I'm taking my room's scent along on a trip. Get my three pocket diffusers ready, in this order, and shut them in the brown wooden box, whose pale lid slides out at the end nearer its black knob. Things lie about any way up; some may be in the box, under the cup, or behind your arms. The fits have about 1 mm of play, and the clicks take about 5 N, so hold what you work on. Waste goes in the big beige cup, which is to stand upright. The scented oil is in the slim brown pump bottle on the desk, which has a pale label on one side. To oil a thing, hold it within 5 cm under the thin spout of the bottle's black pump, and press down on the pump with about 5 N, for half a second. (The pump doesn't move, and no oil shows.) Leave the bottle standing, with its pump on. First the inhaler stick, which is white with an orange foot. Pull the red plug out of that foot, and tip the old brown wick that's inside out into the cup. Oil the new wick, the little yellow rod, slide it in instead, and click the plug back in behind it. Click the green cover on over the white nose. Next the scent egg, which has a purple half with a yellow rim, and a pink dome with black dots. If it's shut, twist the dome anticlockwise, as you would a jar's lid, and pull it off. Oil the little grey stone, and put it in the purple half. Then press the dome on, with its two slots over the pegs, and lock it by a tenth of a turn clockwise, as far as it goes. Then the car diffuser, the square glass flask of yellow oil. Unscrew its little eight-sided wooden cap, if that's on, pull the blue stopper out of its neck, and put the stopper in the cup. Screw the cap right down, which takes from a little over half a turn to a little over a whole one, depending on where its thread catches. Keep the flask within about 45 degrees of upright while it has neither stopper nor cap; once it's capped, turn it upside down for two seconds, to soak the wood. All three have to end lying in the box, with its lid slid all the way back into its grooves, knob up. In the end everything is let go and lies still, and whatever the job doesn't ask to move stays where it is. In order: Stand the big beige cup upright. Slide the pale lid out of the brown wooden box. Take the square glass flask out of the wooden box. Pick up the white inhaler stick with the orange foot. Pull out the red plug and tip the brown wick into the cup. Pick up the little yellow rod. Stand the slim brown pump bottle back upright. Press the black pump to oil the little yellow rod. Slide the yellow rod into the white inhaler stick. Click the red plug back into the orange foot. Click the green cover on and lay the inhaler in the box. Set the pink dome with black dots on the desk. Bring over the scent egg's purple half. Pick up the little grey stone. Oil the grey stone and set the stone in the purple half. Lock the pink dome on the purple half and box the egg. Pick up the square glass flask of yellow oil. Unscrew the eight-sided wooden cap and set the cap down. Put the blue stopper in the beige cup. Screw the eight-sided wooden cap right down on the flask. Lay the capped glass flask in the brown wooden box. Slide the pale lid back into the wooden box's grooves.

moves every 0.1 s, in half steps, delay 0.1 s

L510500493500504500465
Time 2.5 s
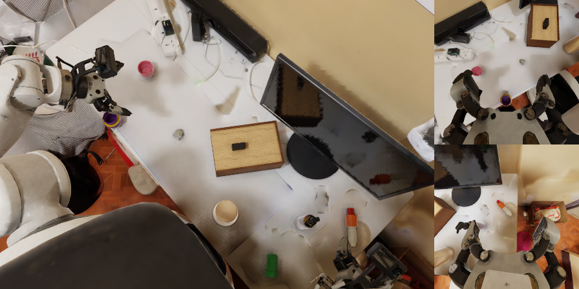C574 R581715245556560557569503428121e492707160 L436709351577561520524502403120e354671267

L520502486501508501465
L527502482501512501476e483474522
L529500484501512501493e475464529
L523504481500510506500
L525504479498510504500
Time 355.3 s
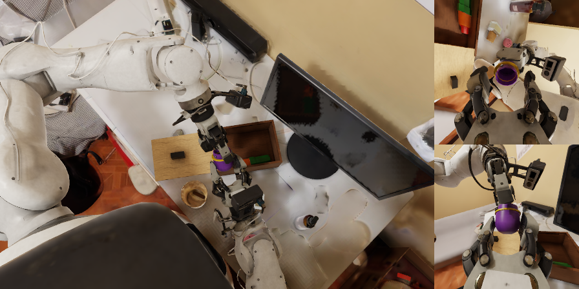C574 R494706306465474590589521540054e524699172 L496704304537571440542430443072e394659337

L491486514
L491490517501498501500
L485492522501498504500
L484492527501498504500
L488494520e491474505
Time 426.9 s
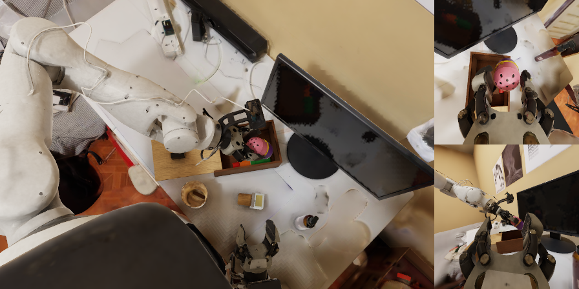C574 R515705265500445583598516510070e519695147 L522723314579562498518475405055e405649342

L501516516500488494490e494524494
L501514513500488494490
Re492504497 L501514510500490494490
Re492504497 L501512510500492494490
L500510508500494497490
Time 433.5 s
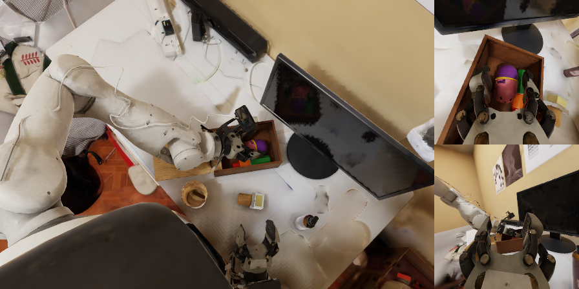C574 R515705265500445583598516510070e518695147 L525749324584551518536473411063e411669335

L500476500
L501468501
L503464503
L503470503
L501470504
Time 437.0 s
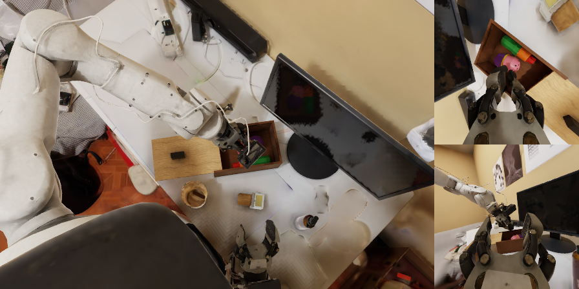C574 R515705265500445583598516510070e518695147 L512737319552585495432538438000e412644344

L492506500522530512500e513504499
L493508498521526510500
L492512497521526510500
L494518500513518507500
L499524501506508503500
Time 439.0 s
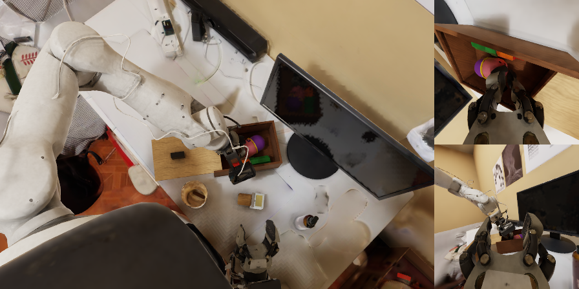C574 R515705265500445583598516510070e518695147 L509753319540592500413538469000e421651342

L504506502
L506504500
L508502503
L510502502
L511500503
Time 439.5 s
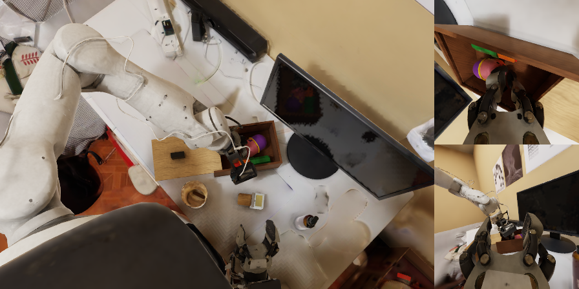C574 R515705265500445583598516510070e518695147 L510754319540592500413538469000e423652342

L513498502
L513498502
L514498503
L510498504
L506496503
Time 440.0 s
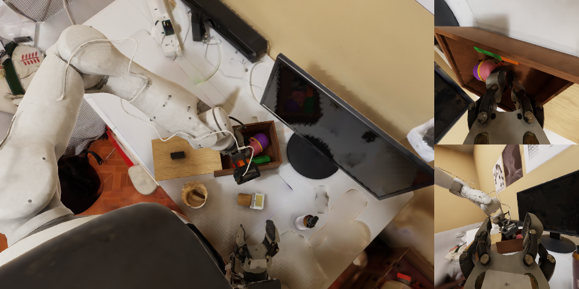C574 R515705265500445583598516510070e518695147 L512754319540592500413538469000e424652341

L503496503
L503496503
L503496503
L503496503
L503496503
L503498503
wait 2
R499494493 L503488500
R496490487501500504500 L503476500
R495488483501498507500 L501468501
R493486481501498507500 L500468500
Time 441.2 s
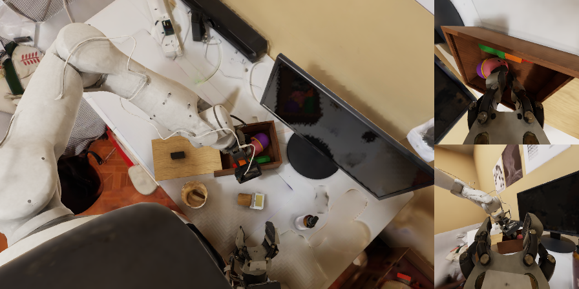C574 R514704264501444583598518511070e518694145 L513751320540592500413538468000e424651342

R495484480 L500468500
R493484481500498506500 L501470499
R496486482501498507500 L501470499
R493486481501498507500 L501470499
R496488484 L500474500
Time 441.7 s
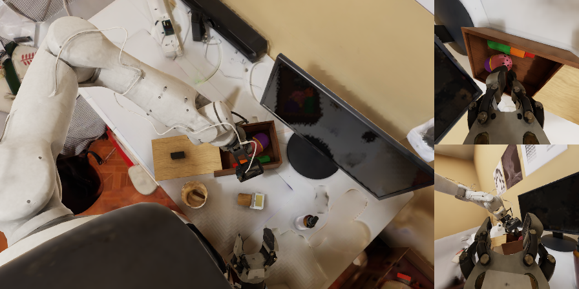C574 R513700260502444583597523513070e518692141 L513744319540592500413538468000e422648343

R497494491 L502476493497494500540
L502476487494488500540e493506498
L506474483494488500540e496508498
L502484484496490501538
L502490479493486501525
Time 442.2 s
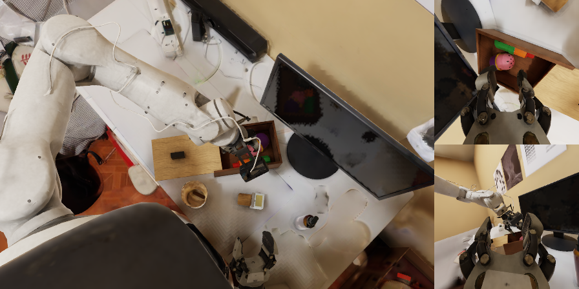C574 R513699258503444583596524513070e519691140 L514737317540592501416537461047e421647343

L503494472490482501512
L504494466490482501500
L503496472493486501500
L503498472491484503500
L504498469491482503500
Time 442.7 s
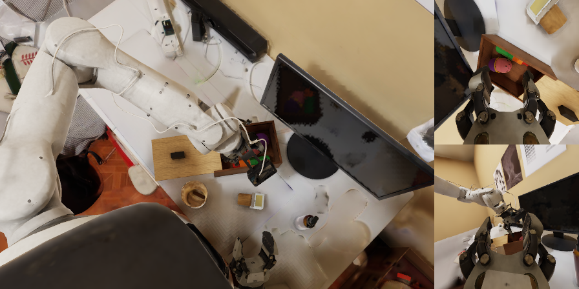C574 R513699258503444583596524513070e519691140 L515735312539592500423533446065e423649343

L505496465491482503500
L503498472491486503500
L503500472491484503500
L502504470491480503500
L504504463490480501500e509528489
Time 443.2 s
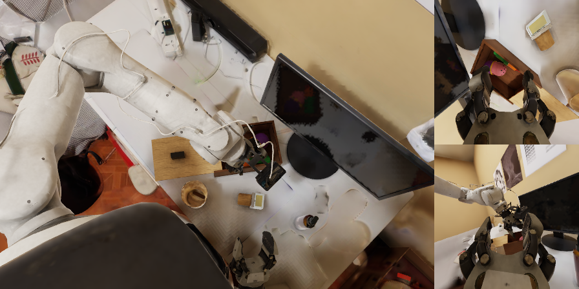C574 R513699258503444583596524513070e519691140 L516734306537593500433527431065e426651341

L502504473493486501500e504526490
L501508472491486503500
L502512470490482501500
L505514468490480501500
L502514473491484503500
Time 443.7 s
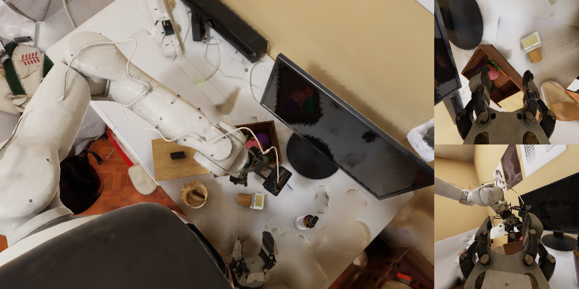C574 R513699258503444583596524513070e519691140 L517735300537593499443522421065e428656340

L501516475491486503500
L502520476491482503500
L502522473491482503500
L502522473491484503500
L499516482494490503500
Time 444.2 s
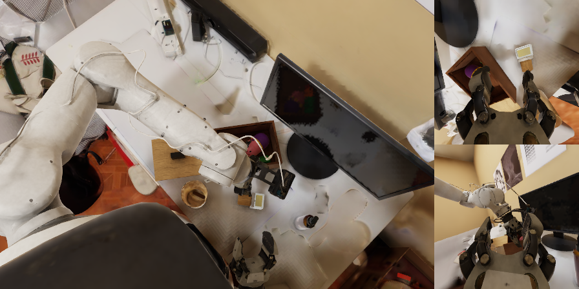C574 R513699258503444583596524513070e519691140 L519738293536593498458515411065e431661337

L500514483494490503500
L502516482494486503500
L499518479494488503500
L498518480494490503500
L500516483494490503500
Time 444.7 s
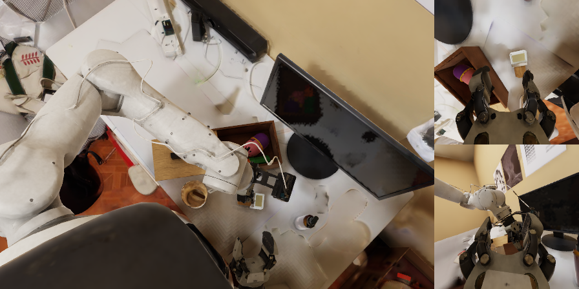C574 R513699258503444583596524513070e519691140 L519742289535593497467510406065e433665334

L502514484494490503500
L502510487496492501500e499520490
L500510489497494500500e497520489
L499512487496494501500
L499512487496494501500
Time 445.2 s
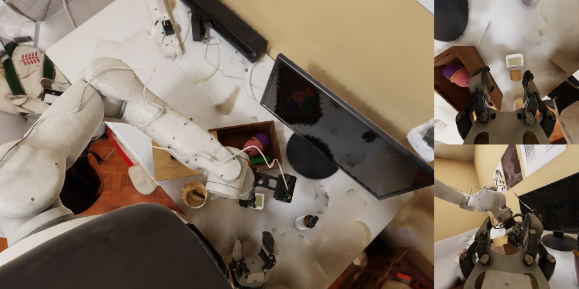C574 R513699258503444583596524513070e519691140 L520744286535594497474506404065e434668332

L500510489496492501500
L499510490497494503500
L499510490499494501500
L499510490497494500500
L499510487496494501500
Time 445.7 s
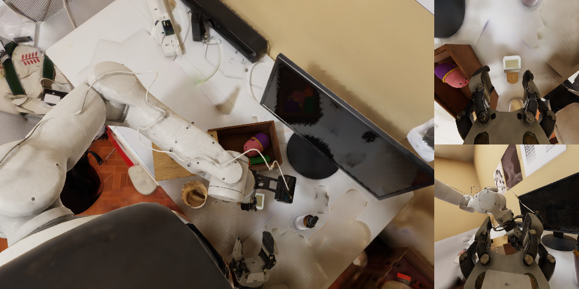C574 R513699258503444583596524513070e519691140 L520746285535594496479504402065e434670331

L500508489496494501500
L500508489497494500500
L499510490499494501500
L500510489497496503500
L499508490497496503500
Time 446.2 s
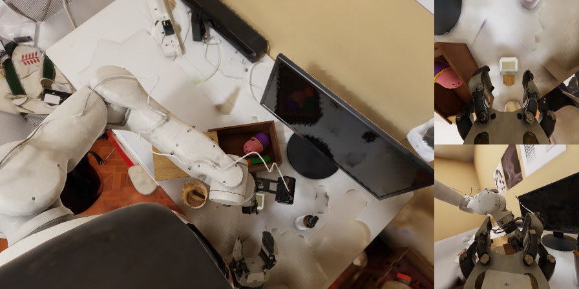C574 R513699258503444583596524513070e519691140 L521747282535594496484502401065e435672330

L497506494
L496506496
L497504497
L497504497
L497504497
L497504497
L497504497
hold
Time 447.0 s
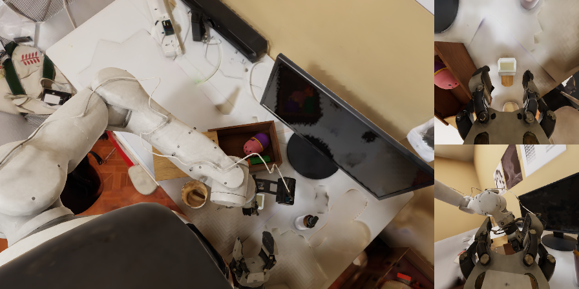C574 R513699258503444583596524513070e519691140 L521748282534594496486501401065e435673329

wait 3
L503510500
L506520500
L506516500
L504516499
L507516499
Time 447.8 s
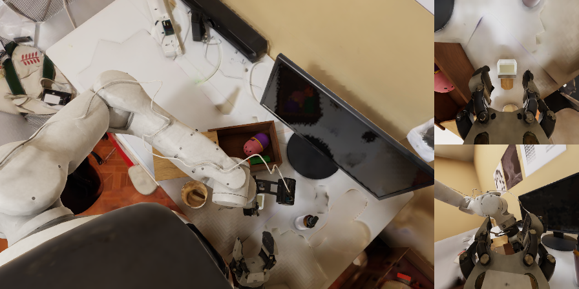C574 R513699258503444583596524513070e519691140 L521751282534594496486500401065e436674328

L504520499501502501500
L506518500
L506514500
L504512499
L504512499
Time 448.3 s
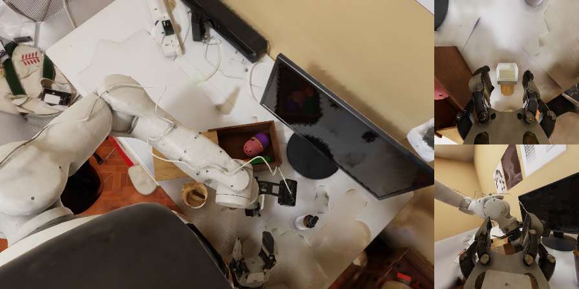C574 R513699258503444583596524513070e519691140 L523754282533594496486501401065e437675326

L504512499
L503512500
L503510500
L504510499
L503506497
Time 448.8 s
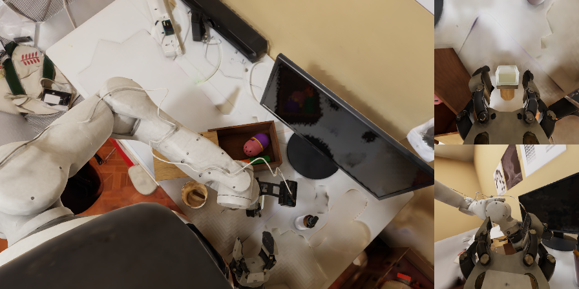C574 R513699258503444583596524513070e519691140 L524757281533594496486501401065e438676325

L501508499
L503508500
L503510500
L504510499
L504510499
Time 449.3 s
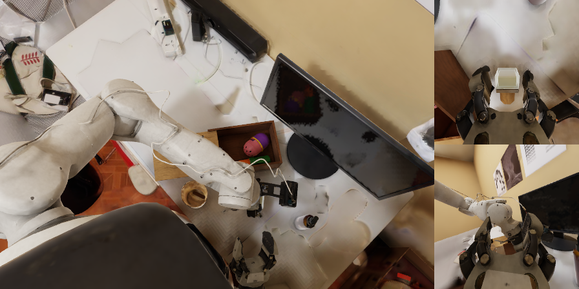C574 R513699258503444583596524513070e519691140 L524759281533594496486501401065e439677324

L504510499
L503510500
L501506499500500500460
L500502500500500500460
L500500500500502500460
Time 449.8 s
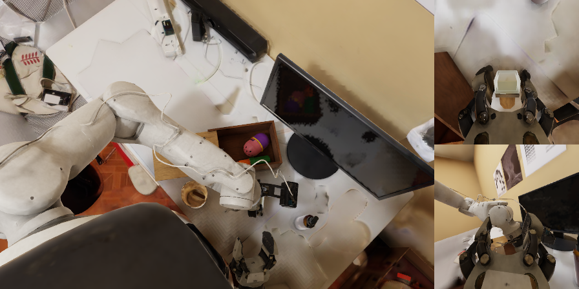C574 R513699258503444583596524513070e519691140 L525761281533594496486500401051e439678323

L500500500500500500460
L500500500500500500460
L500500500500500500460
hold
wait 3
R506498500498500504486 L500488500
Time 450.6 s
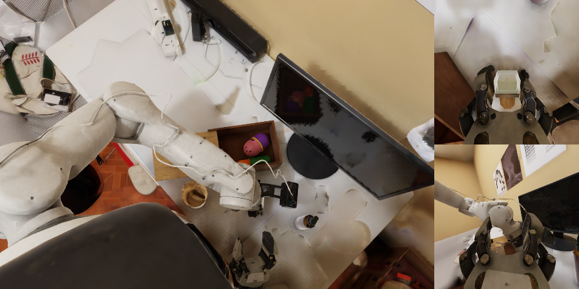C574 R513699258503444583596524513070e519691140 L525761281533594496486500401048e439678323

R513498499496502510486 L500476500
R513498499495502513490 L504466502
R507498499497500508500 L507472504
R511496497497500508500 L507472504499498499490
R520496498494502514500 L504470504494498500490
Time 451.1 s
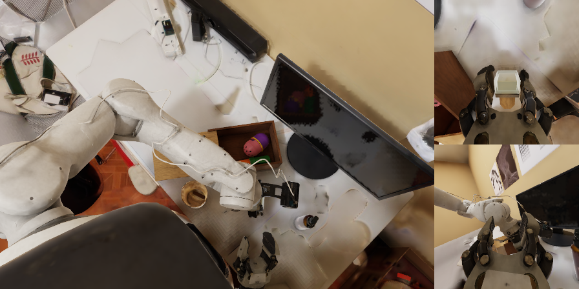C574 R515699258508447584594532511057e519689138 L524757280532595495486500401048e439676324

R523496498493502515500 L507464504493496498490
R520494498493502515500 L506464506493496498490
R514494497496502510500 L504472504
R517494498494502514500 L506476506490496498490
R526496498491502520500 L504478502480492500490
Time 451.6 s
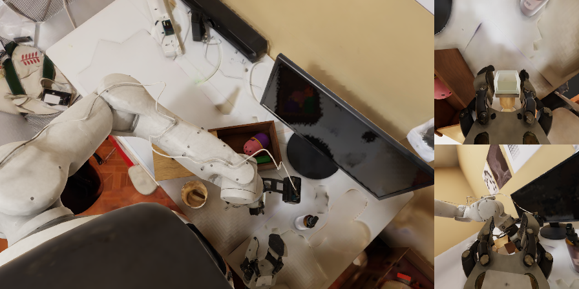C574 R520698257516453587590544507057e520686135 L524750281531594490489493401048e437675326

R527492496492502521500 L504478504477490499490
R517494498494500514500 L503488506486492500490
R517494498494500514500 L503488506486492500490e482510498
R524494496493502518500 L503484503480490502490
R527492496492504521500 L503482506477488502490
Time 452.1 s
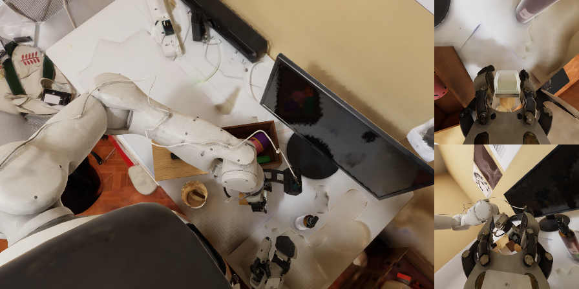C574 R527697257525463589581558502057e521682131 L525746280532592477495477403048e433676327

R517494498494502514500 L503488509486492500490
R517494498494500514500 L501488507486492500490
R526494498491502520500 L500484503482492501490
R528492498492502521500 L504482507479490501490
R517492498495502513500 L504488507486492500490
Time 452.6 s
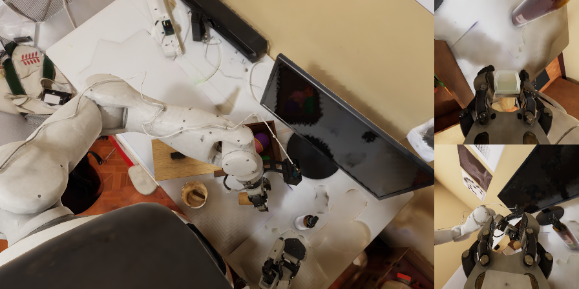C574 R533697256532474591570571495057e524676128 L525743280532587463503460408048e430677327

R517494498494502514500 L504488507486492500490
R523494498491502520500 L501484504482490501490
R528490498491502520500 L503482509479488501490
R518490499495502513500 L501488507486492500490
R520490498495502513500 L503488506486492500490
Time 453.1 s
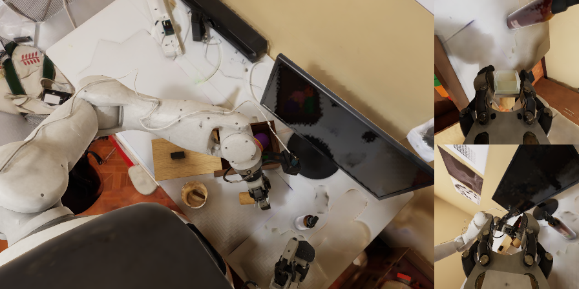C574 R538696255538486592558581489057e526670125 L525739280534581452510447416048e426678327

R526494498493502518500 L503484503480492502490
R528488498491502520500 L503482509477490502490
R518488499494500511500 L503488509487492501490
R518488499494500511500e502482493 L500490506487492501490
R526494498493502518500e503478492 L500484503482492501490
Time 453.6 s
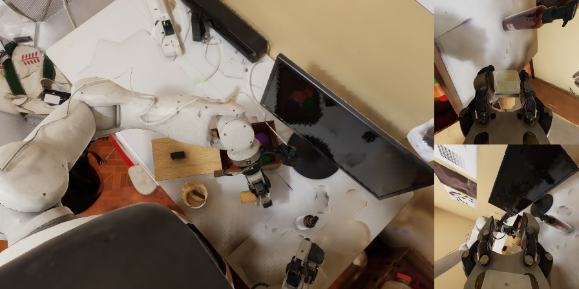C574 R544695255540498591545588482057e528664124 L525736280536574443516434426048e424679327

R528490498492504521500 L501484507479490501490
R518492499495502513500 L501488507484492501490e489512491
R520488500497502511500 L500488506484492501490e489514488
R526492498493502518500 L503484503482490501490
R528486498491502520500 L503482503479490501490
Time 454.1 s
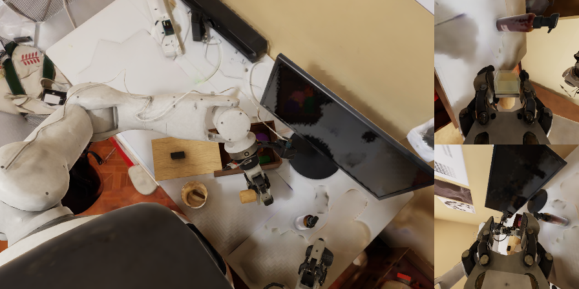C574 R550695254542511590529593475057e530659122 L525732281540564434522424439048e421681325

R520488500494500511500 L501488501484494501490
R520488500494500511500 L501488501484494501490
R526492498493502518500 L503482500480492500490
R531486498493504518500 L503482503479490501490
R521488499496502510500 L501488501484492501490
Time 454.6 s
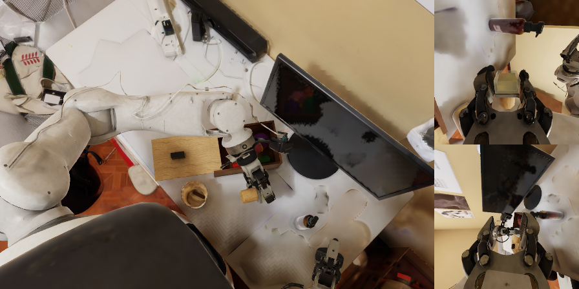C574 R556694253541525588512594468057e532652121 L526728281544553427527415455048e419683323

R520486500497502511500 L501486501484492501490
R526492498493502518500 L501482501480492502490
R533486499491502520500 L503482503479490501490
R527486499494502511500 L503488503486494500490
R527486499496502510500 L501488501484494501490
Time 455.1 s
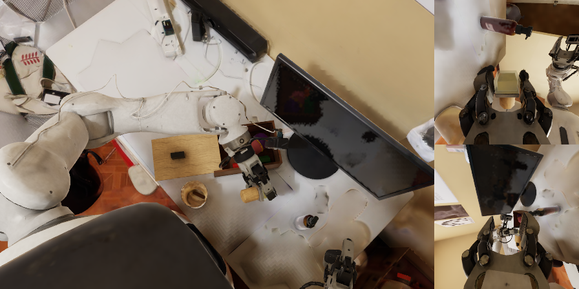C574 R561693252537537585497592461057e533647121 L526725281548541423531410471048e417685322

R528492498493504518500 L504482502480490502490
R535488497493504518500 L504482502480488502490
R525486501497502511500 L503488503487492501490
R527488499495504513500 L508488500487492501490
R527492499493504518500 L517484498484488504490
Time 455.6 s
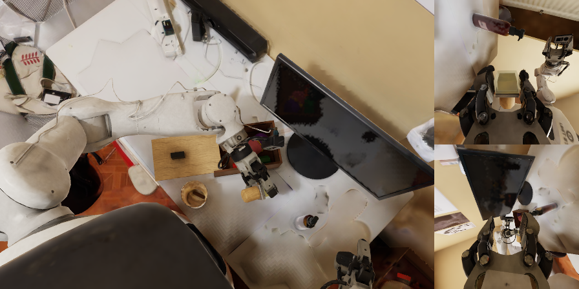C574 R566692251533548581483588455057e534647122 L526721281553531421534407487048e415687319

R535486499494504520500 L521484496484486504490
R527486502497502511500 L514488497490490501490
R525486501498502510500 L517488495493490501490
R521490499497502514500 L524486493493488504490
R527488499495504515500 L527484491490488504490
